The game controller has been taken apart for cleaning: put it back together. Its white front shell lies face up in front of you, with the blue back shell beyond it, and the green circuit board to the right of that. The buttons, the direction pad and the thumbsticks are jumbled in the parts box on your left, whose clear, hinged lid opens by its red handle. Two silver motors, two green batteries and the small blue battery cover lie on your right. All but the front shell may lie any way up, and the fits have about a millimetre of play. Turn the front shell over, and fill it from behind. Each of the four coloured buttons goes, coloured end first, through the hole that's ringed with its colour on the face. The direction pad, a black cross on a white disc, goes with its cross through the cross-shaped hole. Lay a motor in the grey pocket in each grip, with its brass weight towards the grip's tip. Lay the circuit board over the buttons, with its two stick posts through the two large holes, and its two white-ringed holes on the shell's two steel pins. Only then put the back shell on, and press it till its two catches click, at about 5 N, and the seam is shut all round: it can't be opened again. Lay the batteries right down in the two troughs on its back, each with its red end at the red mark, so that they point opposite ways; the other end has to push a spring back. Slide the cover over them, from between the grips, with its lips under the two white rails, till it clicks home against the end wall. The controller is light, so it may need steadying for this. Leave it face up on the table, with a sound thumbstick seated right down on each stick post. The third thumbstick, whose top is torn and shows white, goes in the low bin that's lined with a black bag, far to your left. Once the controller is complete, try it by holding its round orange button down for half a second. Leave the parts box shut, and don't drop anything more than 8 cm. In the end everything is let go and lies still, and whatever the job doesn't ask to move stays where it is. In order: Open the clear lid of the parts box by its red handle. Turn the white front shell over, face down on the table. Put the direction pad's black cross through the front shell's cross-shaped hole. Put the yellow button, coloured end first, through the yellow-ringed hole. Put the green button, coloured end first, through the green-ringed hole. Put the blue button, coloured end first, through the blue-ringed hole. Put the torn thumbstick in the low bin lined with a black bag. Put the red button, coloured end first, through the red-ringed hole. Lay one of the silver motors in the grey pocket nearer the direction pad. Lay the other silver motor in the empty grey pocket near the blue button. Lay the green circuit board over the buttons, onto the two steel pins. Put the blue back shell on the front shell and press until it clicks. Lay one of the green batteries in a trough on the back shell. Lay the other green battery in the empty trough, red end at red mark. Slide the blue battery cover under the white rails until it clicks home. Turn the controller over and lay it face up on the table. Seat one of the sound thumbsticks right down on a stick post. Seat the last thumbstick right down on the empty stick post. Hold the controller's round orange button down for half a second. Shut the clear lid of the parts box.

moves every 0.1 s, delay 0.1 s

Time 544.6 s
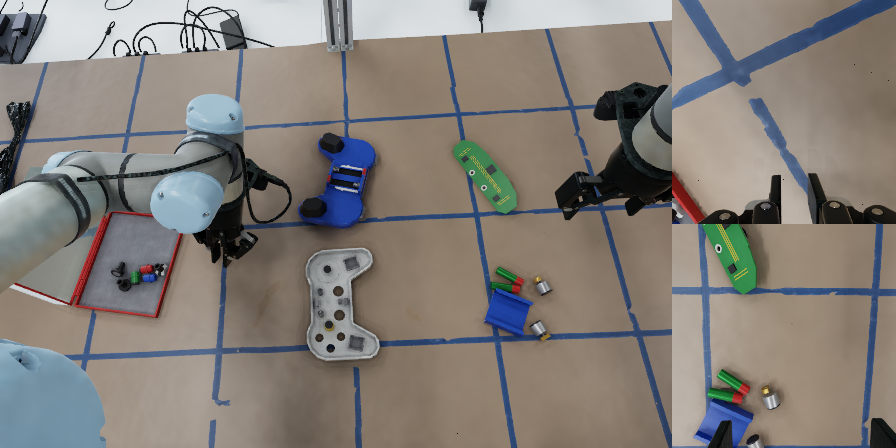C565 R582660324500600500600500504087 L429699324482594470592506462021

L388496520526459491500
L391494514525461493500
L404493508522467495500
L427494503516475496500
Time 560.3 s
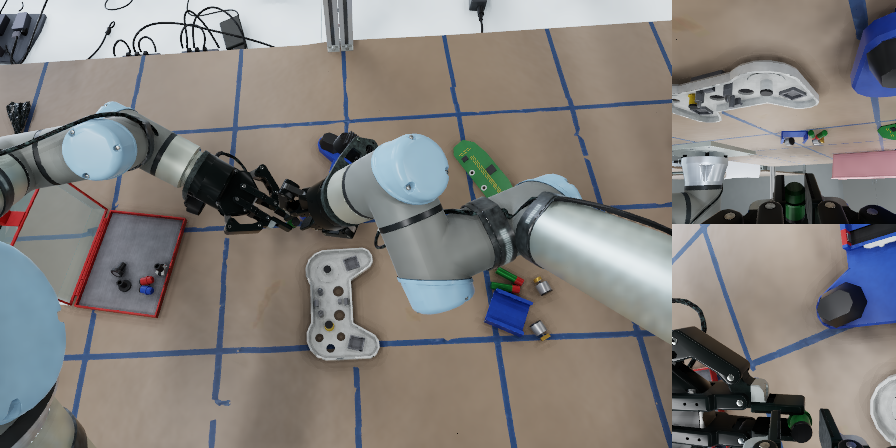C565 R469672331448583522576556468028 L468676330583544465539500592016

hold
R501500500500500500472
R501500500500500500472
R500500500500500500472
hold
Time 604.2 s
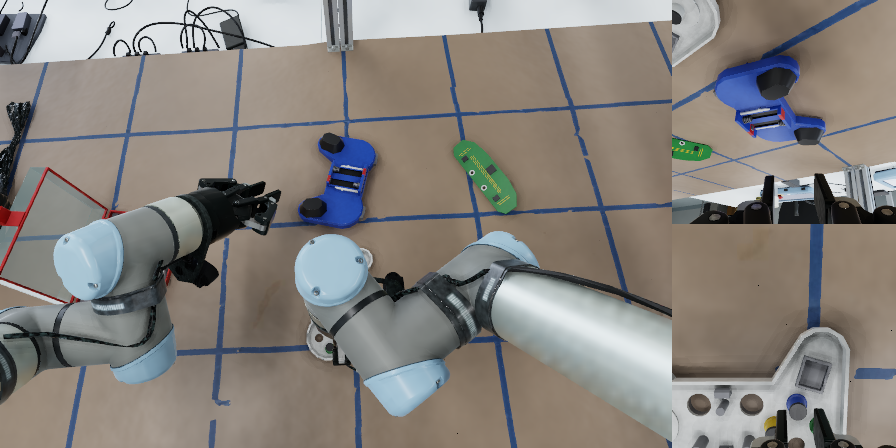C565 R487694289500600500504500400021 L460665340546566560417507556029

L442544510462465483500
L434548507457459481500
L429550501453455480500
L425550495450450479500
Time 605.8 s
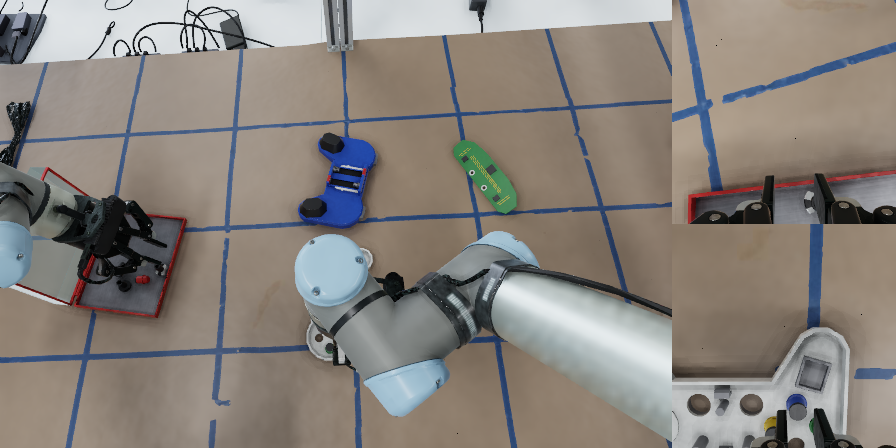C565 R487694289500600500504500400021 L405694325547588497479508403029

L493501492492492498500
L496502496496496499500
L498502498
L499502499
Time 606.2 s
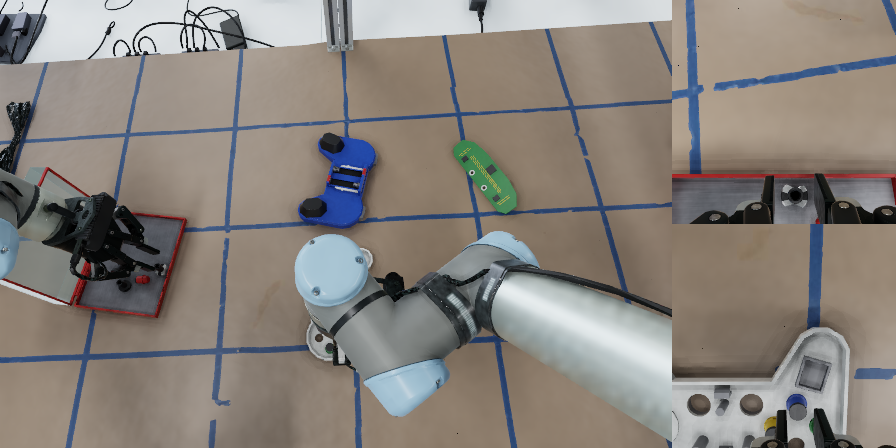C565 R487694289500600500504500400021 L403693322550587494487500401029

L499502500
L499502500
hold
hold
hold
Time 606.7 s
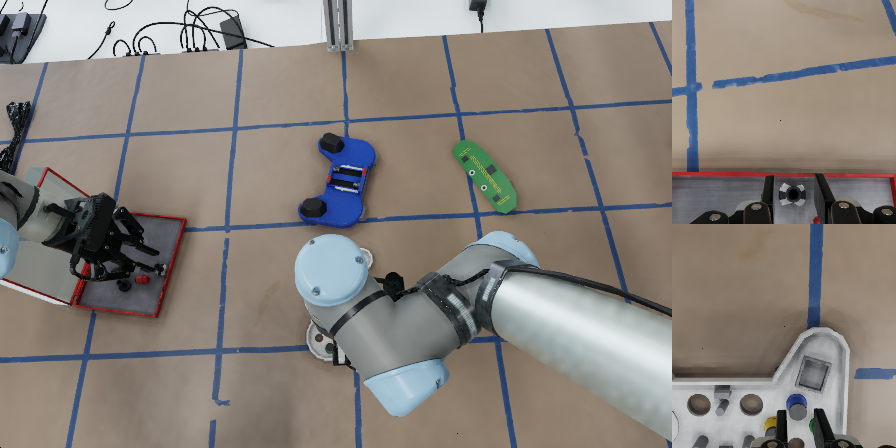C565 R487694289500600500504500400021 L403694322550586493488499401029

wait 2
L501502500
L501504499
L502507499
L502506498
L503507498
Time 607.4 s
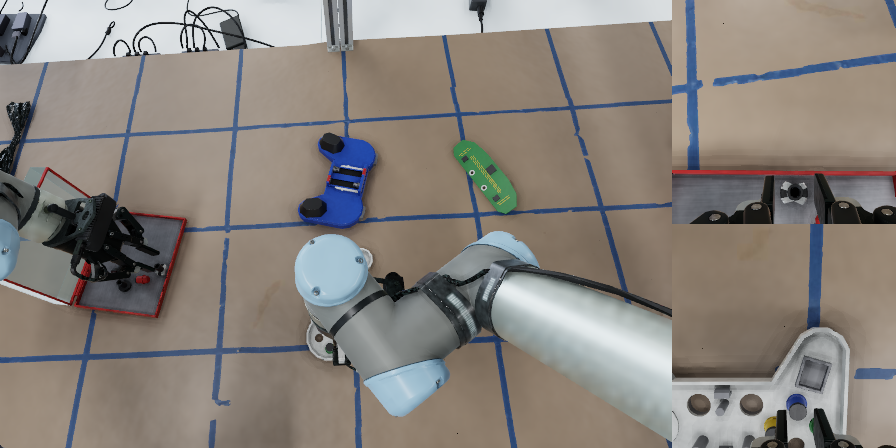C565 R487694289500600500504500400021 L402695322550587494488500401029

L503507498
L503507499
L503507499
L503506499
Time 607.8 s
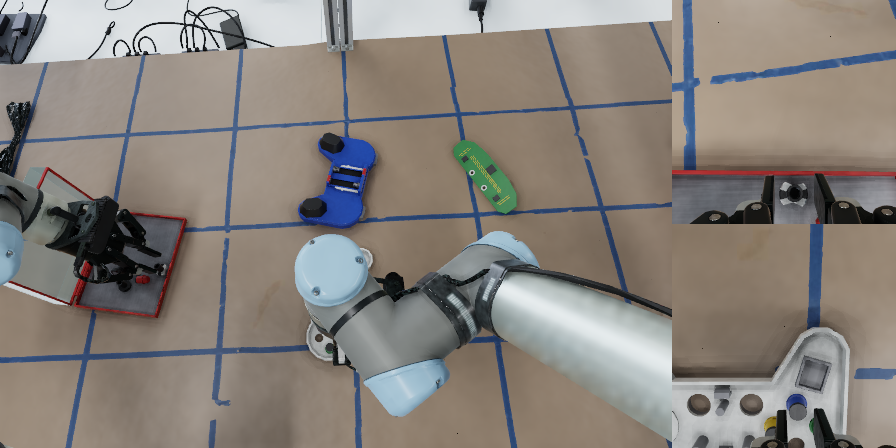C565 R487694289500600500504500400021 L403696322550587494488500401029

L503506499
L503505499
L503505499
L503505499
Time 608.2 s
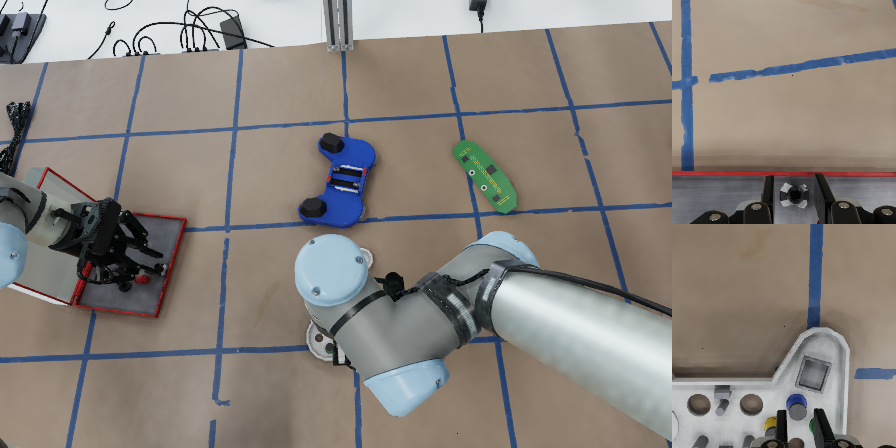C565 R487694289500600500504500400021 L403698322550587494488500401029

L503505498
L503505498
L503504498
L503504499
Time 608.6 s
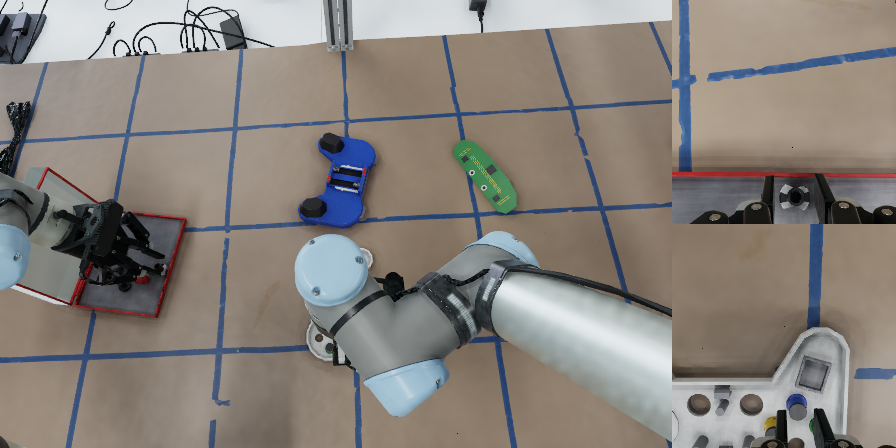C565 R487694289500600500504500400021 L403699322550587494488500401029

L503504499
L503504499
L503505499
L503504499
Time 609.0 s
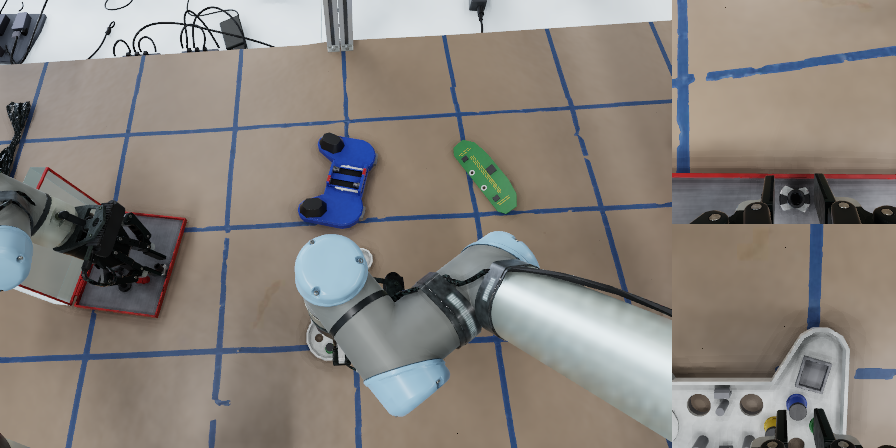C565 R487694289500600500504500400021 L403700322550587494488500401029

L502503499
L502502499
L502501499
L502501499
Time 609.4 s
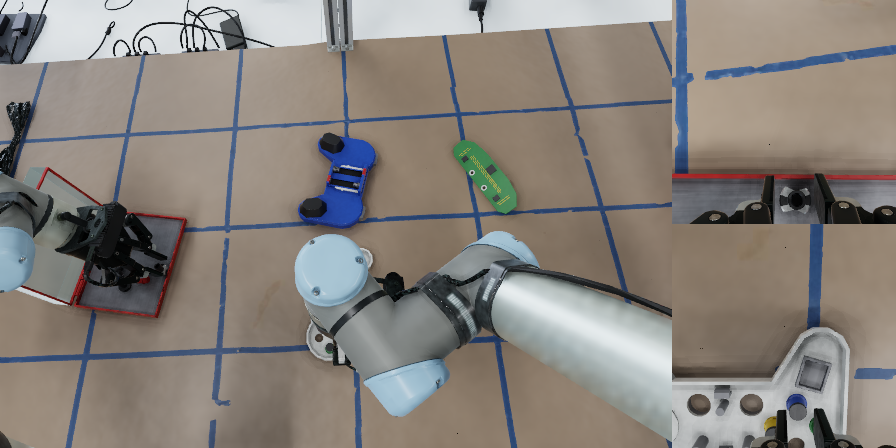C565 R487694289500600500504500400021 L404701322550587494488500401029

L502501499
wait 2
L500500499500500500470
L500500500500500500470
L500499500500500500470
hold
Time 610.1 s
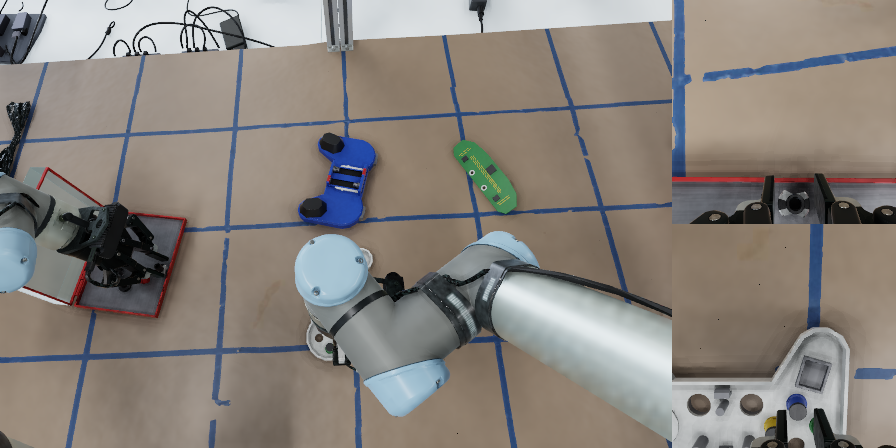C565 R487694289500600500504500400021 L404701322550586493488500401023

L499499500500500500483
L499499500500500500488
L499499500500500500488
L499493501500500500488
L499487501
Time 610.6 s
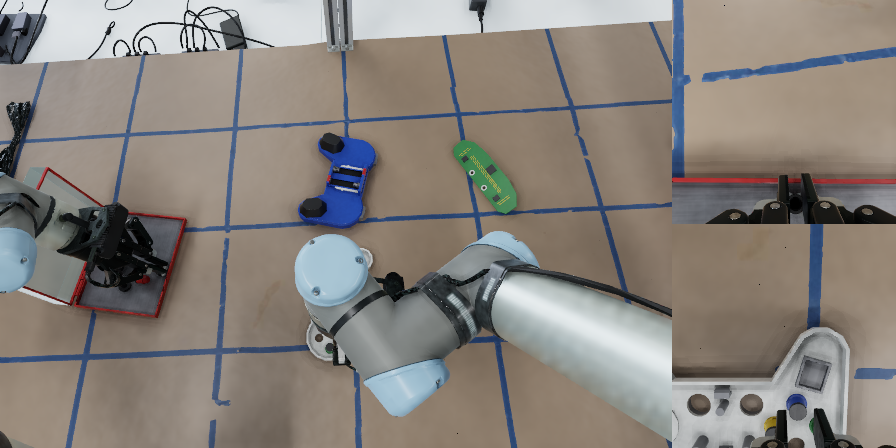C565 R487694289500600500504500400021 L404701321550586493488499401012

L499482501
L499478501
L499479501
L499484501
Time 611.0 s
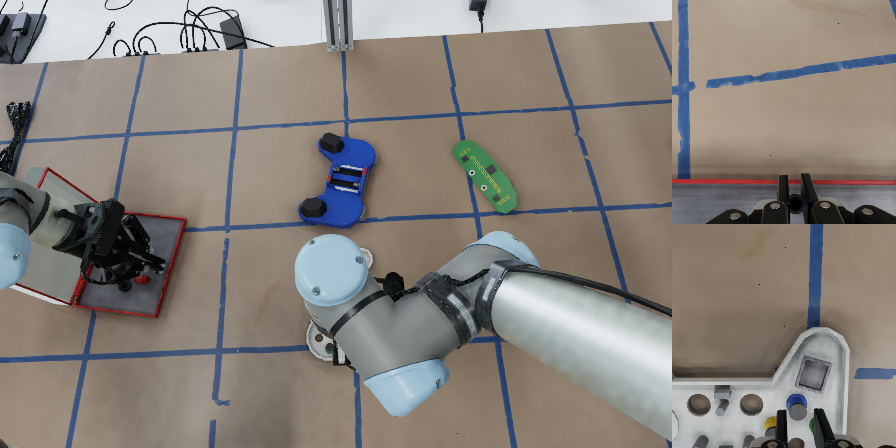C565 R487694289500600500504500400021 L404697321550586493488499401012

L499489500
L499494500
L499497500
hold
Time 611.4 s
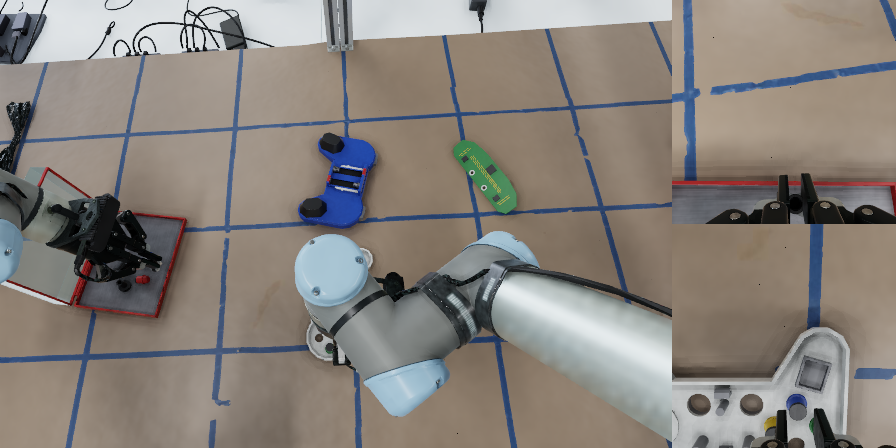C565 R487694289500600500504500400021 L404694321550586493488499401012

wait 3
L495491503501500501490
L483466508501500504490
L467431512502501507490
L455395512503501510490
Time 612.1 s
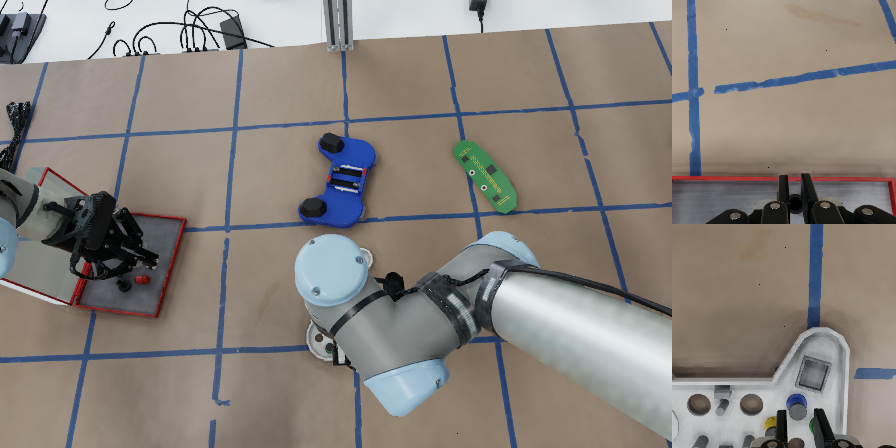C565 R487694289500600500504500400021 L402691322549587494488500401012

L462408509502501508490
L461392501503500510490
L466391493502500509490
L473403490502500508490
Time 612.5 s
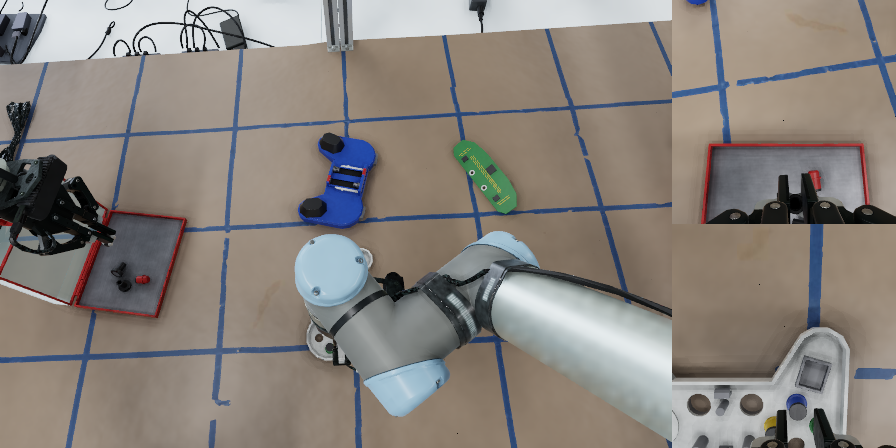C565 R487694289500600500504500400021 L393668325542591495487501401012

L481428490501500506490
L489455492501500504490
L495476495
L498489498
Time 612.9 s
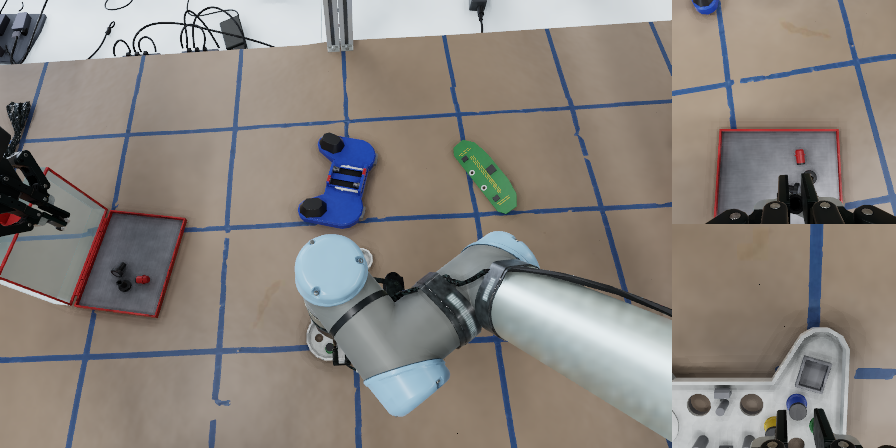C565 R487694289500600500504500400021 L387649323537593496487501401012

L499495499
hold
hold
hold
